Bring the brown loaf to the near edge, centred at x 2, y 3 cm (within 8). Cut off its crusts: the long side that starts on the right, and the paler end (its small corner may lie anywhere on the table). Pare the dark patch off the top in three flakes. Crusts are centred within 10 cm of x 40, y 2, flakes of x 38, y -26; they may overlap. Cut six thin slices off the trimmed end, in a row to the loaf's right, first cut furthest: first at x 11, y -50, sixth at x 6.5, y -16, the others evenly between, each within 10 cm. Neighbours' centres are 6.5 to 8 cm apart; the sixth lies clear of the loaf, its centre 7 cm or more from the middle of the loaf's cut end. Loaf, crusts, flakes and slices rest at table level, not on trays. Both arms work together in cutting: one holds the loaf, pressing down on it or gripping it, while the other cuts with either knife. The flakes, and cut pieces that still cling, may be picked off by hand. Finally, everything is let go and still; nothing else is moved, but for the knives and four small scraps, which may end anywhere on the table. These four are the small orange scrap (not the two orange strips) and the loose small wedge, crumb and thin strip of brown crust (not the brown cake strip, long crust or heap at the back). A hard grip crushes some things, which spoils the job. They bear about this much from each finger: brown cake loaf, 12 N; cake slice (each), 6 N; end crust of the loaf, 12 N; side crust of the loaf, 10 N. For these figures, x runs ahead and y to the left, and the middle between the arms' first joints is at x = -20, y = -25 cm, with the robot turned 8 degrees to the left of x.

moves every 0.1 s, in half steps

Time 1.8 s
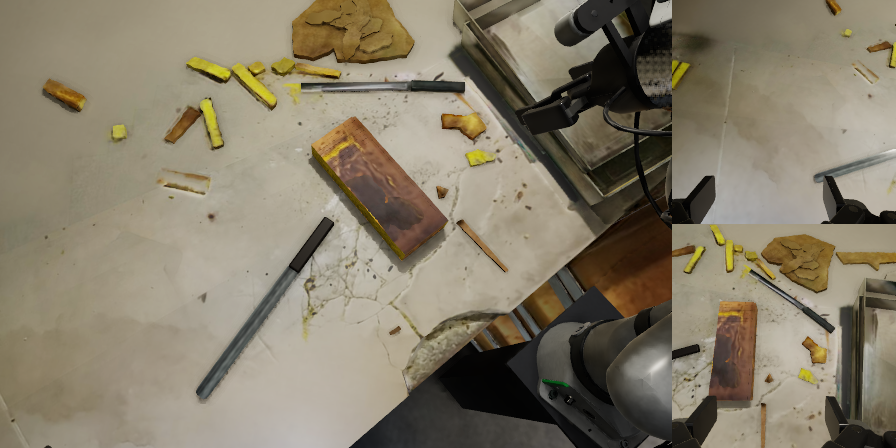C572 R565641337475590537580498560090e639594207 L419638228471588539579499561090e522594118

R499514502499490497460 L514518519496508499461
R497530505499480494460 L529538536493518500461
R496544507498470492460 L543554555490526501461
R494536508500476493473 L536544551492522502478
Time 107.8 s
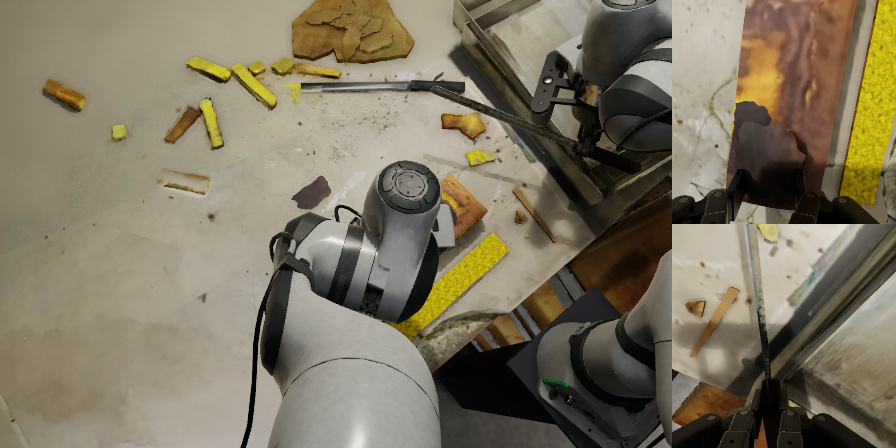C572 R611705349527596489538499592017e652582270 L517717300499600500574501433045e493579208

L501506496
L501504496
L501504498
hold
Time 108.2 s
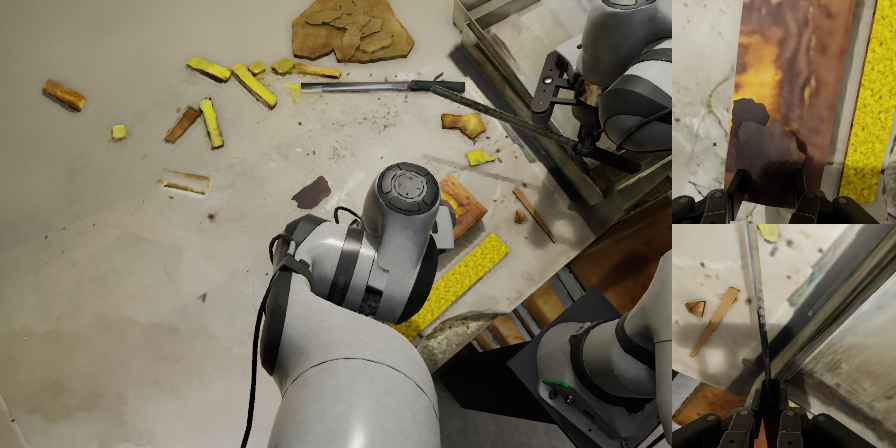C572 R611705349527596489538499592017e652582270 L517717299499600499574501433045e493579208

hold
hold
hold
hold
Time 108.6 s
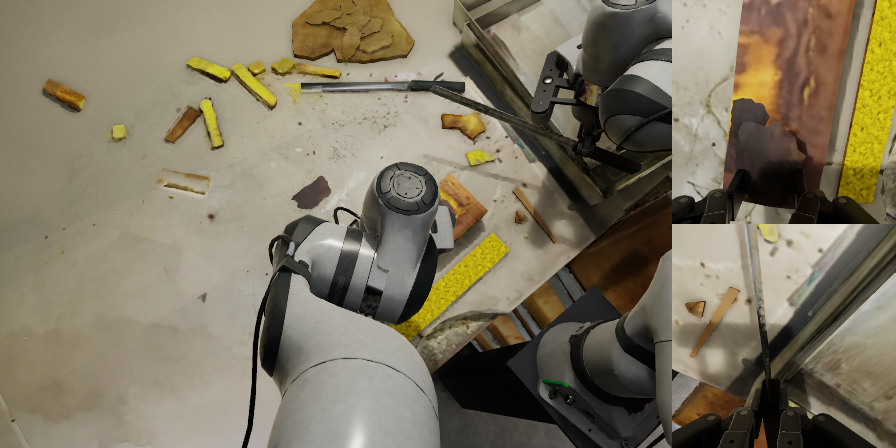C572 R611705349527596489538499592017e652582270 L517717299499600499574500433045e493579208

hold
L476500518
L450502531
L427502547
L439502544
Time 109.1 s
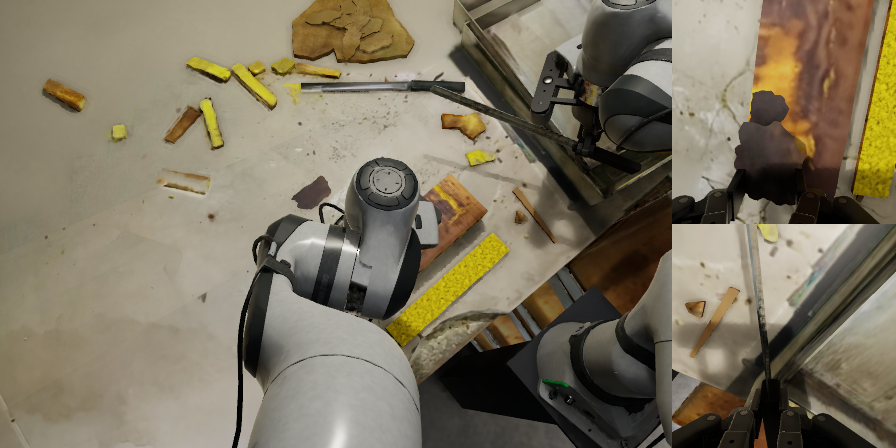C572 R611705349527596489538499592017e652582270 L512717301500600500574500433045e492579209

L437504551
L439508555
L432512562
L445514553
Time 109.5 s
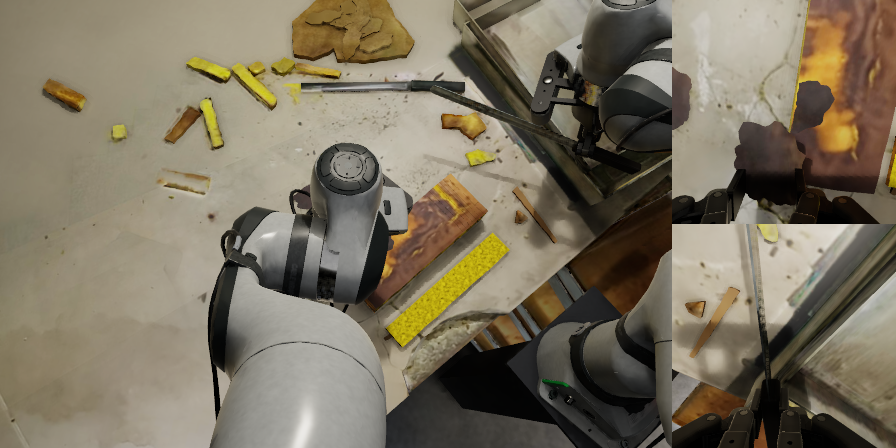C572 R611705349527596489538499592017e652582270 L501716308500600502574501433045e488580211

L440514554
L436514556
L427512562
L441512552
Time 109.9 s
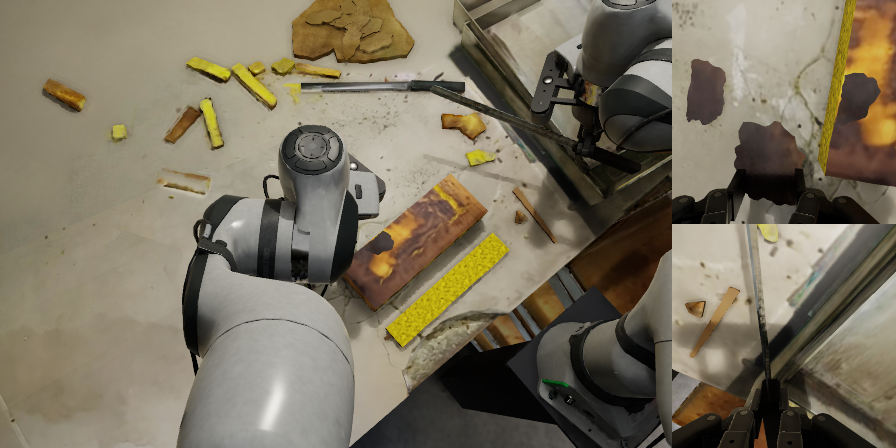C572 R611705349527596489538499592017e652582270 L491716314500600502574501433045e486583214

L437512554
L436514556
L427514562
L441514552
